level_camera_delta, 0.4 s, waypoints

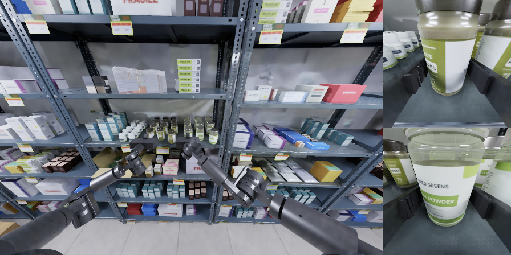R -25 457 761, 1 17 99, 100 -1 -1, 65. L -331 456 747, 0 17 98, 100 0 0, 55. Base. Camera 496, 0 45 89, 100 0 0

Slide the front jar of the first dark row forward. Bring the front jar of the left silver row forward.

R500500500500500500493 L500500500500500500494 B500500500
